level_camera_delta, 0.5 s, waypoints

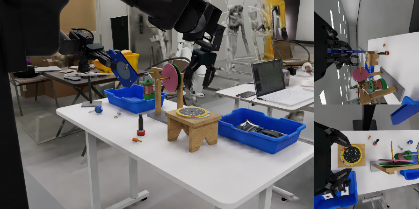R 154 317 1232, -17 97 14, 81 6 58, 88. L -182 238 1351, 76 35 -56, 60 -4 80, 12. Camera 540, 0 30 96, 100 1 0

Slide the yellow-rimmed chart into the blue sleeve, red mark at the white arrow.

R512518479485497492499 L500500500500500500488
